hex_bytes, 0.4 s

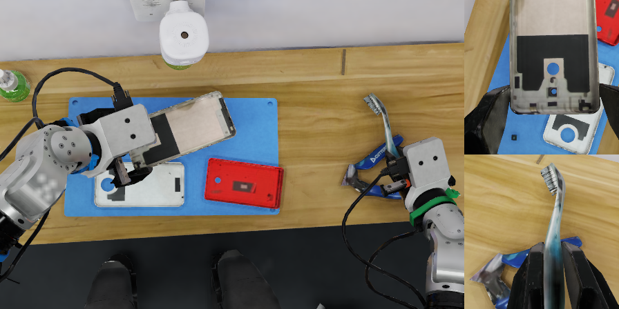R 299 806 147, -20 63 75, 94 -8 33, 14. L -83 757 147, 51 83 24, 36 5 -93, 71. Camera 864, 6 98 18, 100 -6 0

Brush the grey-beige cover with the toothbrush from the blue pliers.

7387F789B8037F3822FFF86C7A18ED7F08148A8A24
